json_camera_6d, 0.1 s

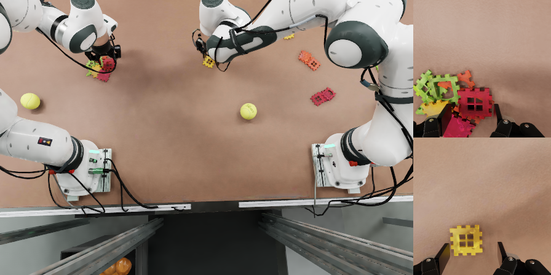R 23 -343 1124, 2 24 97, 86 49 -14, 68. L -436 -334 1124, -15 25 95, 97 -16 20, 61. Camera 1052, 0 -22 -97
{"right": {"position": [0.023, -0.343, 1.124], "rotation": [0.512, -0.836, 0.197, 0.859, 0.494, -0.136], "gripper": 0.068}, "left": {"position": [-0.436, -0.334, 1.124], "rotation": [-0.208, -0.953, 0.220, 0.966, -0.165, 0.199], "gripper": 0.061}}

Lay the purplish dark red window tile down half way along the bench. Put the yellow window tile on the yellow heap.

{"right": {"position": [0.016, -0.348, 1.140], "rotation": [0.507, -0.839, 0.195, 0.862, 0.494, -0.114], "gripper": 0.069}, "left": {"position": [-0.437, -0.336, 1.134], "rotation": [-0.208, -0.954, 0.216, 0.965, -0.164, 0.203], "gripper": 0.061}}
